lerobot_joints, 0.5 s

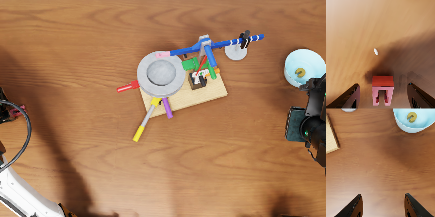R joints -3 58 52 -50 -1 0, 267 -270 199, 56 -4 -82, -8 -100 0, 38. L joints 39 129 94 -60 14 -74, 332 482 22, 11 -23 -97, 92 40 1, 45. Camera 35 35 898, 33 1 -94, 1 -100 0
{"right_j1.pos": -3.3, "right_j2.pos": 57.7, "right_j3.pos": 52.1, "right_j4.pos": -49.7, "right_j5.pos": -0.6, "right_j6.pos": 0.3, "right_grip.pos": 40, "left_j1.pos": 39.5, "left_j2.pos": 128.7, "left_j3.pos": 93.6, "left_j4.pos": -60.0, "left_j5.pos": 14.4, "left_j6.pos": -73.7, "left_grip.pos": 49}

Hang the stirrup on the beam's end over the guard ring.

{"right_j1.pos": -3.3, "right_j2.pos": 57.7, "right_j3.pos": 52.1, "right_j4.pos": -49.7, "right_j5.pos": -0.6, "right_j6.pos": 0.3, "right_grip.pos": 41, "left_j1.pos": 38.7, "left_j2.pos": 128.7, "left_j3.pos": 92.4, "left_j4.pos": -59.4, "left_j5.pos": 14.4, "left_j6.pos": -73.7, "left_grip.pos": 49}
